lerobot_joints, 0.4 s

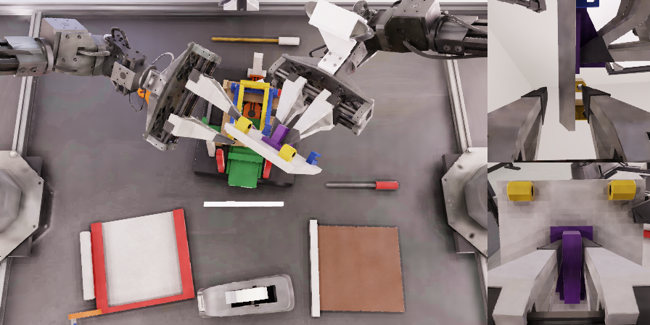R joints -37 9 27 89 86 -112, 51 -53 242, -77 63 -5, 62 74 -24, 12. L joints 33 6 35 74 -73 160, 57 20 245, -54 -84 1, 75 -48 45, 26. Camera -161 14 798, 30 -2 -96, -1 -100 1
{"right_j1.pos": -36.6, "right_j2.pos": 9.2, "right_j3.pos": 26.8, "right_j4.pos": 88.9, "right_j5.pos": 85.7, "right_j6.pos": -112.2, "right_grip.pos": 20, "left_j1.pos": 33.1, "left_j2.pos": 6.1, "left_j3.pos": 35.1, "left_j4.pos": 74.0, "left_j5.pos": -72.9, "left_j6.pos": 159.7, "left_grip.pos": 42}

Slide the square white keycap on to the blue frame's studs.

{"right_j1.pos": -36.7, "right_j2.pos": 9.3, "right_j3.pos": 25.9, "right_j4.pos": 89.9, "right_j5.pos": 85.9, "right_j6.pos": -112.6, "right_grip.pos": 0, "left_j1.pos": 32.5, "left_j2.pos": 6.1, "left_j3.pos": 34.1, "left_j4.pos": 73.0, "left_j5.pos": -72.7, "left_j6.pos": 160.3, "left_grip.pos": 42}
